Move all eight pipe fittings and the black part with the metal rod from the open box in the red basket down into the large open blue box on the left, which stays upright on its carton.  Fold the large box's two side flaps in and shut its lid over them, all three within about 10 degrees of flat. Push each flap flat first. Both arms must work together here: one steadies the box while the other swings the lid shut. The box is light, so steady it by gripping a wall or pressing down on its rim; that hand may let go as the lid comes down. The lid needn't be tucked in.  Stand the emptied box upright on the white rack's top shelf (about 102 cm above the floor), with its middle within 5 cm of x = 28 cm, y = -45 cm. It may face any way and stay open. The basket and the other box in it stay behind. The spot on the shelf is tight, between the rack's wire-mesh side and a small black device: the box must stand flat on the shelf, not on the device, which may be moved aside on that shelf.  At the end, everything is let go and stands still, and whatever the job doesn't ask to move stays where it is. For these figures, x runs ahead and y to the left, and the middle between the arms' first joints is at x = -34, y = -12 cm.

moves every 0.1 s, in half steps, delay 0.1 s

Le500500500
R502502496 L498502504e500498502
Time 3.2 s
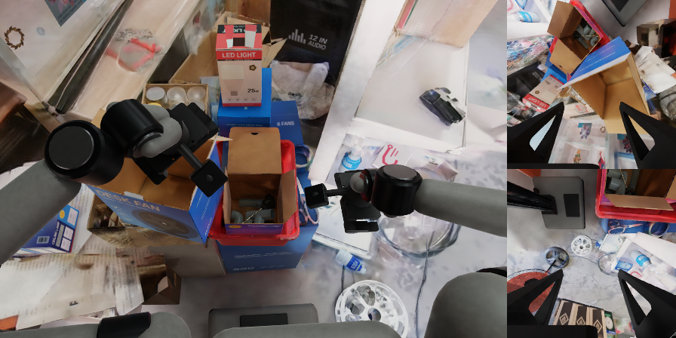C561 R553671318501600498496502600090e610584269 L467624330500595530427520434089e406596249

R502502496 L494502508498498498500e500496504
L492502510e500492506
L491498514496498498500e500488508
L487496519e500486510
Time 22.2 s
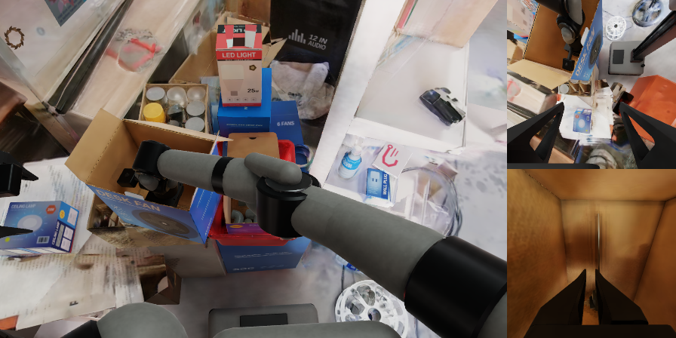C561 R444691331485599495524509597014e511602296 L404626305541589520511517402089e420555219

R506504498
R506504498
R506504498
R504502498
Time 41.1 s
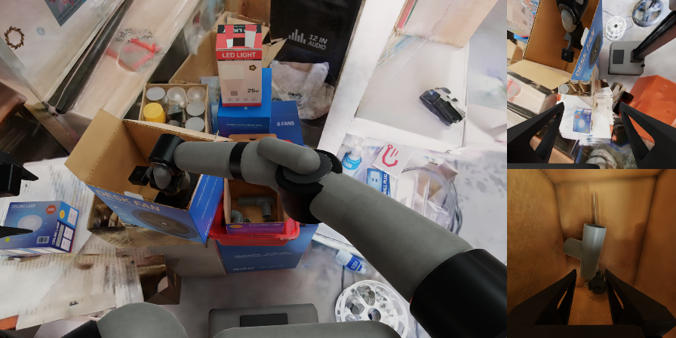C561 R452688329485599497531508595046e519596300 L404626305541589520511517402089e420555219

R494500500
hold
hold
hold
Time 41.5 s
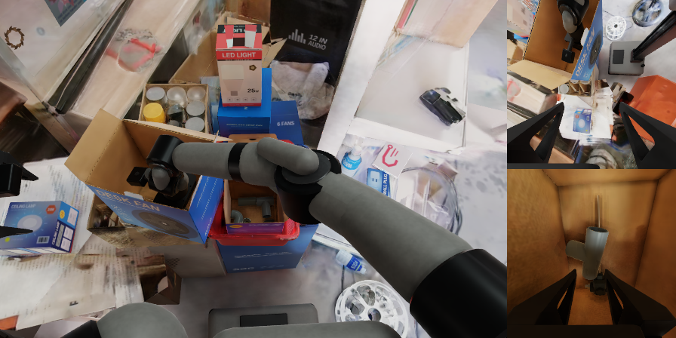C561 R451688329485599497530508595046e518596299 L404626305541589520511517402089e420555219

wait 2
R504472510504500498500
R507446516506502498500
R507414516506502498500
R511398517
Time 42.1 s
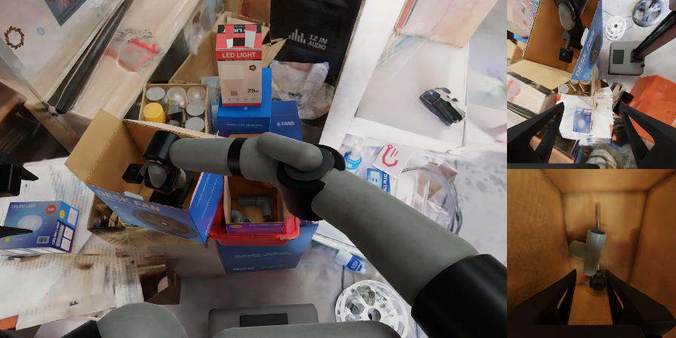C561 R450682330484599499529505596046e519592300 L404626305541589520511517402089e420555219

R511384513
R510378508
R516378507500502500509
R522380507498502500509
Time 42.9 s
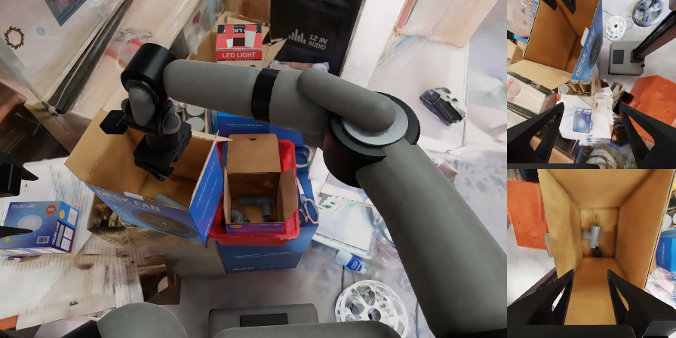C561 R457637330481598494529512595054e532568300 L404626305541589520511517402089e420555219

R586414492479504517500e603436481
R599424491479504521500
R611460485475504527500
R619484486475504529500
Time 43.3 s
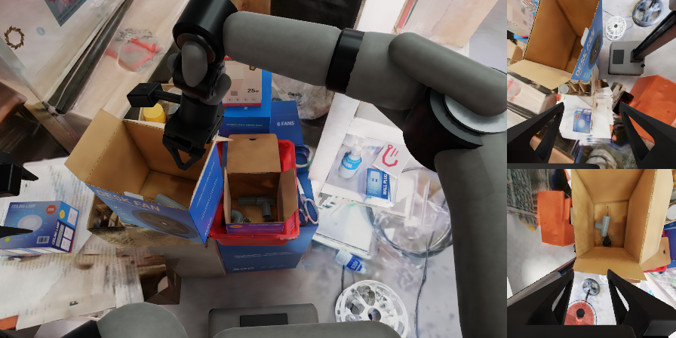C561 R473622326470593478527530592054e551559297 L404626305541589520511517402089e420555219

R617524489477500525500e633518474
R606546493481496519500e609524471
R592566496486490507500
R574576498488484503500
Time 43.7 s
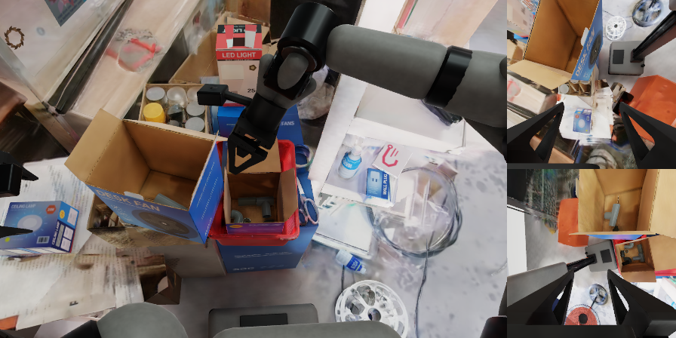C561 R494626324457583465518546587054e575563294 L404626305541589520511517402089e420555219

R558590505490482498500
R548596506490480494500
R537604514493480488500
R525608511493476486500
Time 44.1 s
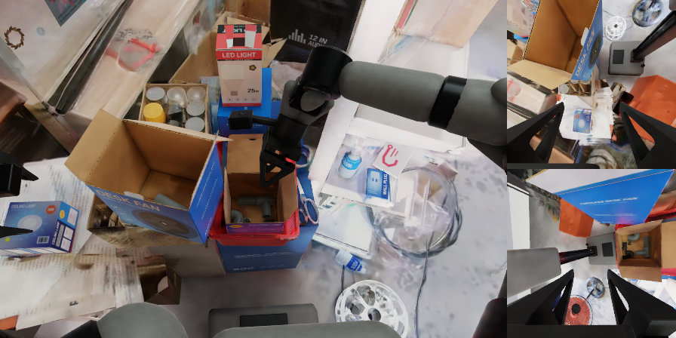C561 R506645326465582455509551586054e579570296 L404626305541589520511517402089e420555219

R514610511495474482500
R511610515497472478500
R505608514499472476500
R501606516499474476500
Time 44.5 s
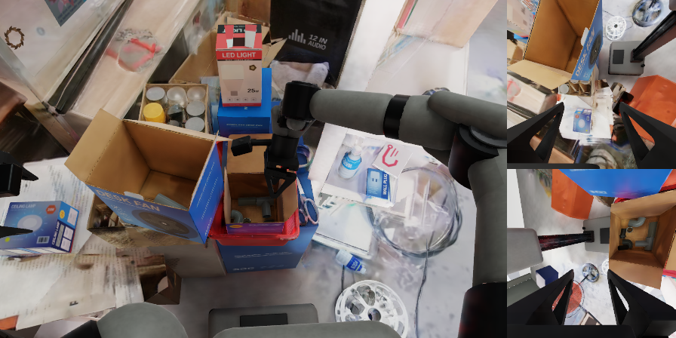C561 R511668330487585449502551586054e568580302 L404626305541589520511517402089e420555219

R497598516501476476500
R497592514501478476500
R497572512501482482500
R498560508503488486500
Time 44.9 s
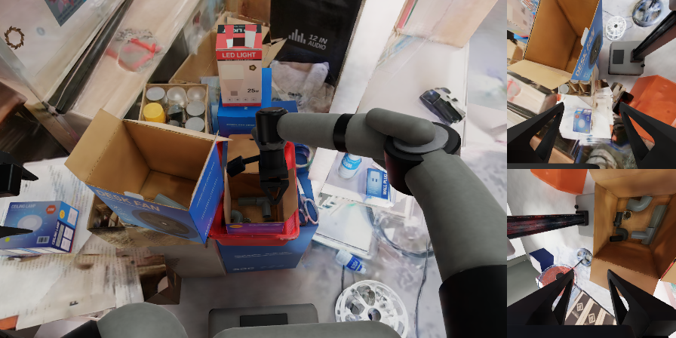C561 R513688335510586451497550587054e554590306 L404626305541589520511517402089e420555219

R502544508502494492500
R506536508
R506518504
R502506500
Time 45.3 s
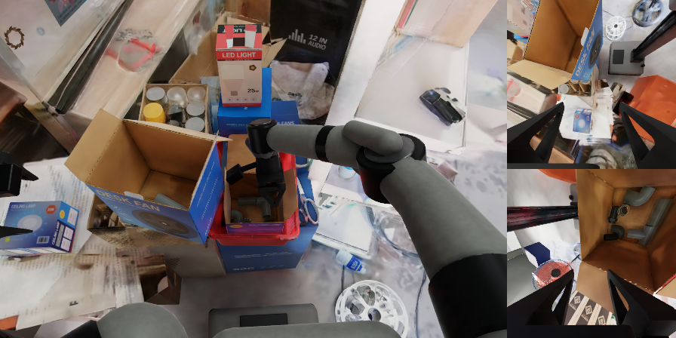C561 R514696337516587453496549587054e548597306 L404626305541589520511517402089e420555219

hold
hold
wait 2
Re524518501
Re544540502
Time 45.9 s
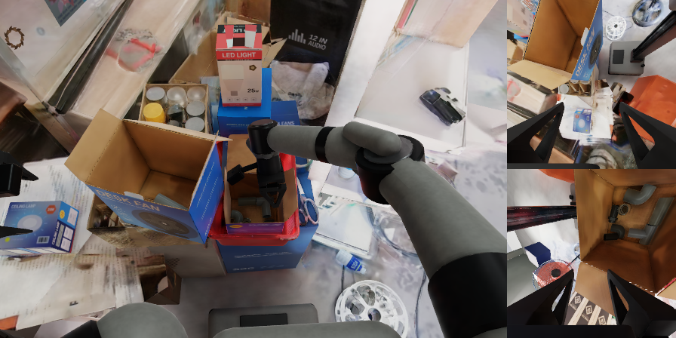C561 R514696337517587453495549587054e549598306 L404626305541589520511517402089e420555219

R500502494e552556498
R514506497e552564492
R504502494500506500500e549570488
R490494494498508504500
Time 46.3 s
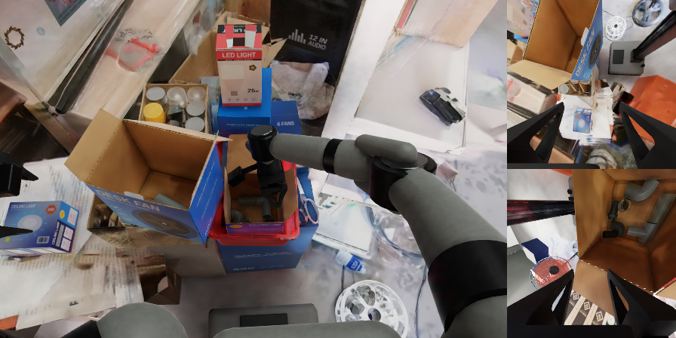C561 R515697337520587454494548588054e555606306 L404626305541589520511517402089e420555219

R490494496498508504500
R494490500498506504500
R496492502
R502498504
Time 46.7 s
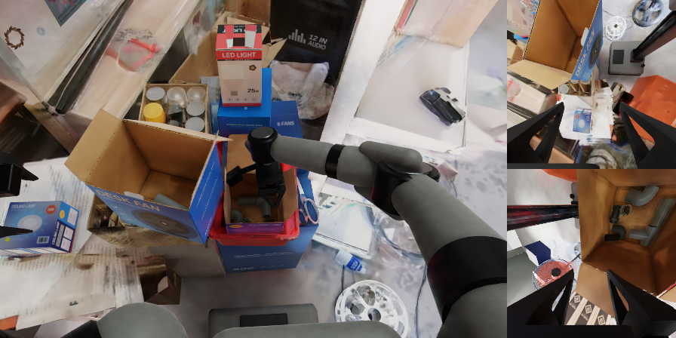C561 R513697336517586452495550587054e558610306 L404626305541589520511517402089e420555219

R506502506
R504498508
R502498506
hold
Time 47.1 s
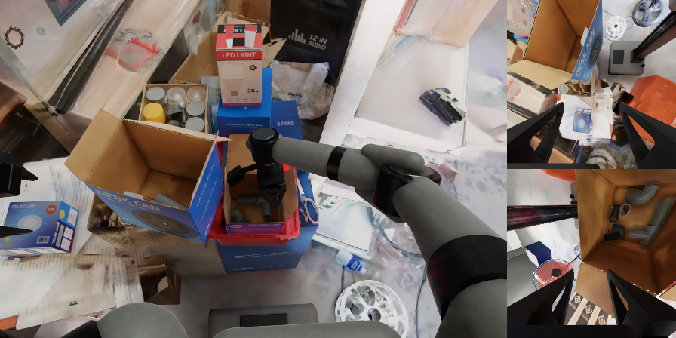C561 R514697336517586452496549587054e559611305 L404626305541589520511517402089e420555219

hold
hold
hold
R496524492500502504500
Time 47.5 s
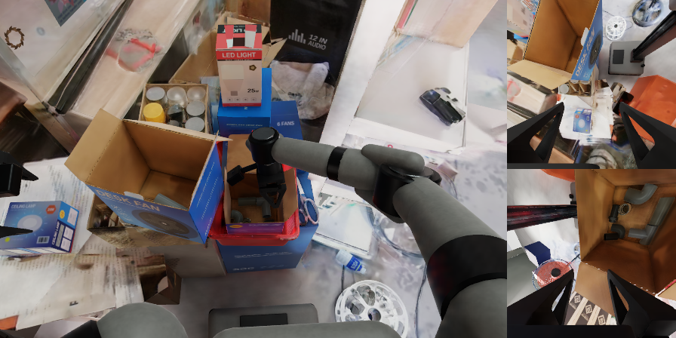C561 R514697337517586452496549587054e559612305 L404626305541589520511517402089e420555219

R493548486498502510500
R493572486498502510500
R492580490500500510500e478528493
R492556496502500506500e476508499
